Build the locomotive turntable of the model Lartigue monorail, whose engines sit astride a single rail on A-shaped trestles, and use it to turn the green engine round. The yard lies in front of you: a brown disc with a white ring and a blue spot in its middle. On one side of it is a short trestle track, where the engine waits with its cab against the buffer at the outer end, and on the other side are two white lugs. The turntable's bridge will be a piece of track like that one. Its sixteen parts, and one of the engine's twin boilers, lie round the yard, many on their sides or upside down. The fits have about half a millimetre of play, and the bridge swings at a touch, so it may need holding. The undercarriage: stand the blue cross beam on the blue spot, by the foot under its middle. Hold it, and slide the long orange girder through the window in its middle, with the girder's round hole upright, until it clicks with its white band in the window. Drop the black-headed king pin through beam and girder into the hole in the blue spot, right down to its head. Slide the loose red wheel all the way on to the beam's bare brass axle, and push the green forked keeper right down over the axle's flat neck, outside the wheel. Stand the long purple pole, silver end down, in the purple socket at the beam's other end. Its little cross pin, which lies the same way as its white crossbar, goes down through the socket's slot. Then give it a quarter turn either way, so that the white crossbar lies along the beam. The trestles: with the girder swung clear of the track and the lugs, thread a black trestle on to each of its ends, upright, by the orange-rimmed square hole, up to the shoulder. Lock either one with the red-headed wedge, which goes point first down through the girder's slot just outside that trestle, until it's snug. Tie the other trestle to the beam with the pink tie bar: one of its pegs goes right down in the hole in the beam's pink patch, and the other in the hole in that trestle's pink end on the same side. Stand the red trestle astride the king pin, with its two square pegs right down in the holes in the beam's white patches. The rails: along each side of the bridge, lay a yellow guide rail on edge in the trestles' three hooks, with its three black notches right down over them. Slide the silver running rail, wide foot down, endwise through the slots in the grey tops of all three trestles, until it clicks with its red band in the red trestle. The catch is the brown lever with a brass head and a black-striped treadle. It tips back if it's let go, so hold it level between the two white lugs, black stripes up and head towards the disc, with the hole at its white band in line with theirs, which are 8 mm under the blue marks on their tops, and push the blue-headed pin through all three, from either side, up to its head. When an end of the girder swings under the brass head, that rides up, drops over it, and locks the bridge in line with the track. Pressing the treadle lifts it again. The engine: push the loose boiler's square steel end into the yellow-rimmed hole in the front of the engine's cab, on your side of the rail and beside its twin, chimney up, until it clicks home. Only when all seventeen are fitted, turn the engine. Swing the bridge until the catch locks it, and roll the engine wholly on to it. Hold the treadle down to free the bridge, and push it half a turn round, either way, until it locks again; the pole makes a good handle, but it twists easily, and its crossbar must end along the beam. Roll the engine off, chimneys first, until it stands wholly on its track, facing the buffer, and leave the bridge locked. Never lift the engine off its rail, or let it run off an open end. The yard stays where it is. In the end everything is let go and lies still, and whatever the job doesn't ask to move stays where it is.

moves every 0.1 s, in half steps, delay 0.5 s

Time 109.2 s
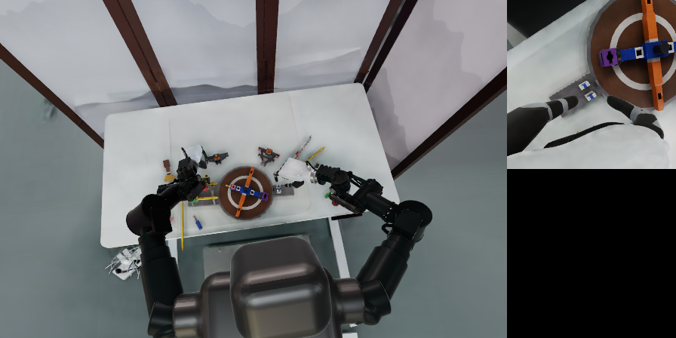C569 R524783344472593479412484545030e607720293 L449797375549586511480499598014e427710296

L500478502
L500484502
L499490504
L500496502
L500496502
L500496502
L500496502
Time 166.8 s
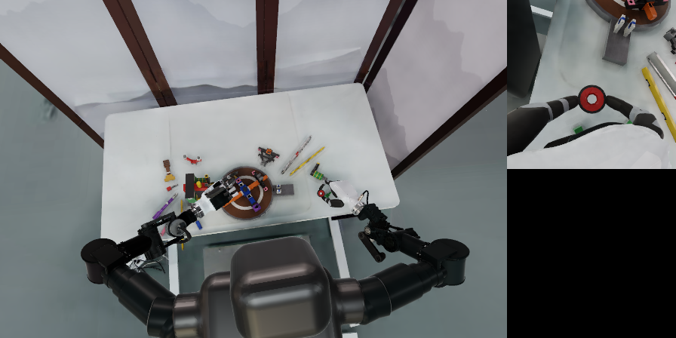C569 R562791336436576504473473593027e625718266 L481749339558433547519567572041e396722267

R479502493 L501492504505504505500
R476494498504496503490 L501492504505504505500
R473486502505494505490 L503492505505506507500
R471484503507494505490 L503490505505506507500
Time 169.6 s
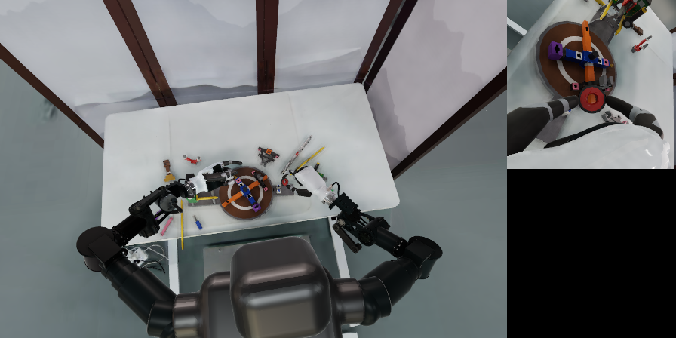C569 R526772341421562505461444573027e615736271 L485741344585448512522554581041e398712274

R471484503508494503490 L504494503505506507500
R471486505506494503490e481520505 L506494503505506507500
R471486505507494505490e479522505 L506496503505506505500
R470492499505494505490 L506496503505506505500
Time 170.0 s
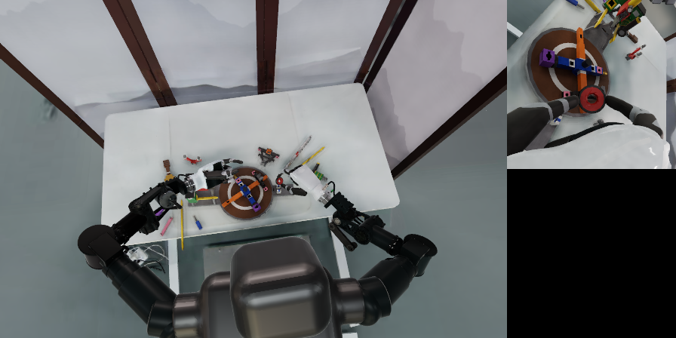C569 R522770342420559505460440569026e613738273 L485740344587451506523552582041e399711275

R476492500504496503490 L504496503505506505500
R475486504505496505490 L504496503505506505500
R473486504507494505490 L504498503505506507500
R471484503509492506490 L506496503507508507500
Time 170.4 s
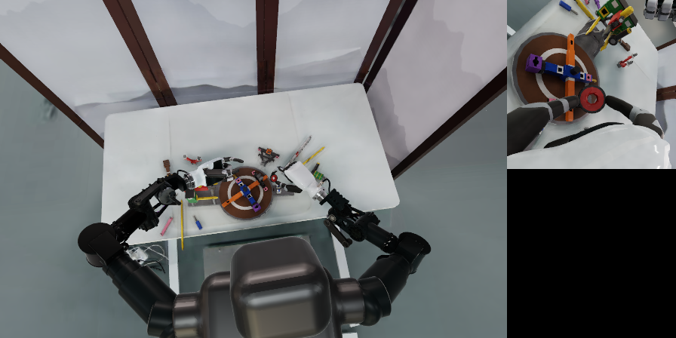C569 R516767343418557505459435565026e610741275 L486739345589455501524551583041e399709276

R471484503509492506490 L505494505507508507500
R471486503510494504490 L505496505505506507500
R471486503510494504490e475518506 L506496503505506507500
R473486504507494505490e475520504 L504496501505506507500
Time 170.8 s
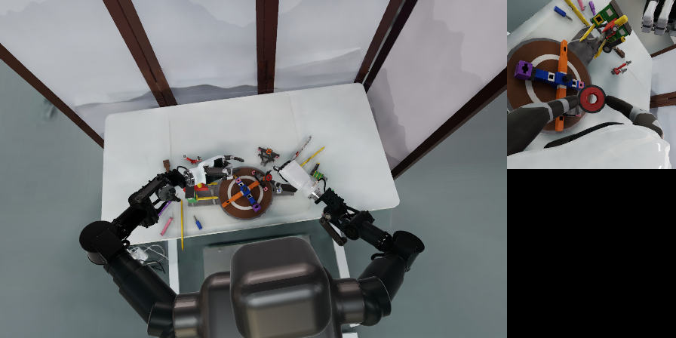C569 R512765343416554504459432561026e607743276 L486739345591459497525549584041e400709278

R472492499507490507490 L506496503509510510500
R471490501513488508490 L507496505512514512500
R472482508516488511490 L509496508512514514500
R477486504511492508490 L507496505508510511500
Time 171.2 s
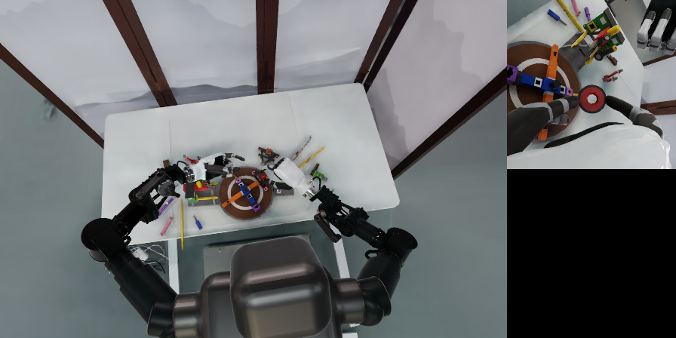C569 R506762344414551504459427555026e603745279 L487739346593464491527547584041e402708279

R487492504505496505490 L509496506512514514500
R494494501e491510494 L511498508517520521500
R498496502e493510491 L513498510519522521500
R497504495 L513498508519522521500
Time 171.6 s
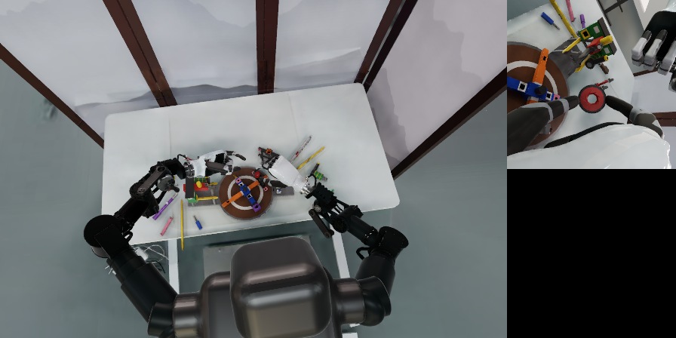C569 R501760344412547501459421546026e598748280 L488739346594472482530544585041e404706282

R498504498 L513502508519522523500
L515500508520522524500
L515502508520522524500
L515502507519522521500
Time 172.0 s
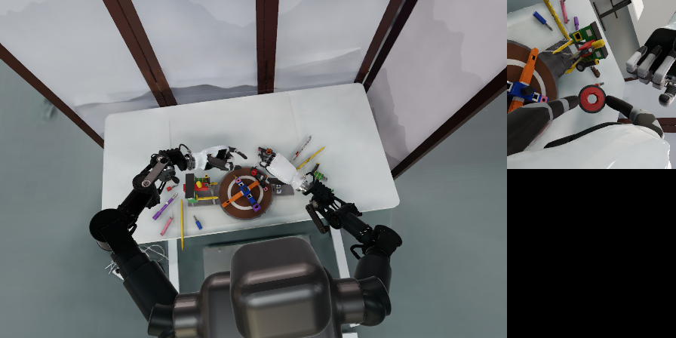C569 R499758345410544501460418541026e595749281 L489739347594486469534540585041e408704286

L513506506519522521500
L513508504519522523500
L515508505519522523500
L516508503519524521500
